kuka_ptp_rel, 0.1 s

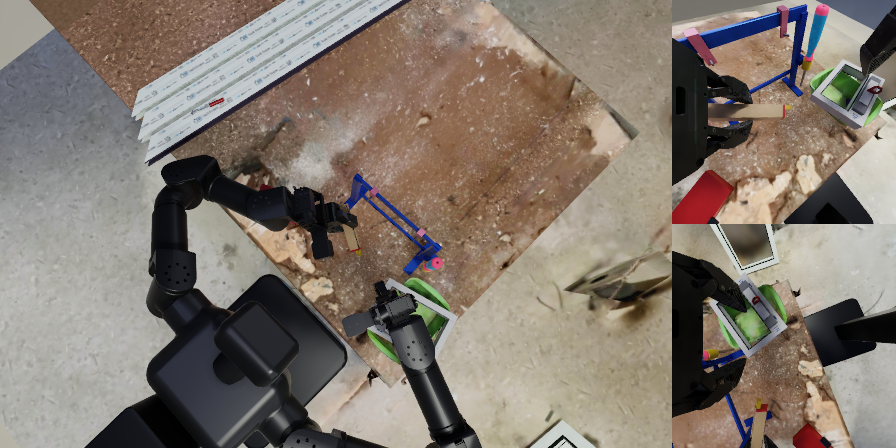R joints -90 -61 84 -130 2 1 92, 348 -165 231, 2 -2 -100, 37 93 -1, 86. L joints -55 52 -60 -132 -21 36 -75, 437 81 185, 29 -34 -89, -76 48 -43, 33. Camera 247 -63 1492, 13 13 -98, 72 -69 0

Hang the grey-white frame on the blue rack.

R: PTP_REL {A1 0.62, A2 -0.98, A3 0.93, A4 -1.82, A5 1.26, A6 6.32, A7 0.11}
R: GRIP(86.3)
L: GRIP(0.0)
